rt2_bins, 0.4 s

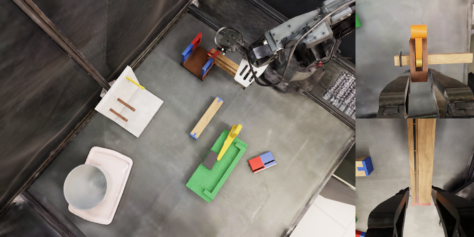R 98 -304 79, 1 0 -100, 5 -100 0, 28. L -180 153 126, 1 -6 -100, -99 15 -1, 24. Camera 97 35 766, 12 -14 -98, -77 -64 0

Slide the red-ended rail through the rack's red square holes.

0 138 128 128 128 128 128 255 128 128 128 128 128 128 255
